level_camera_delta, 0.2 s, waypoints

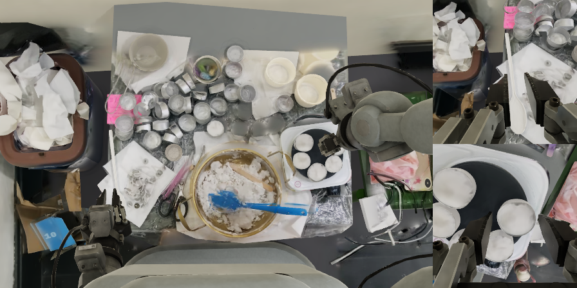R 251 1115 170, 0 100 0, 94 0 34, 50. L -216 1096 69, -9 70 71, 99 0 12, 16. Camera 1196, 0 99 15, 100 0 0

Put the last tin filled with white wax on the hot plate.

R500480499500500500501 L500500500500500500501
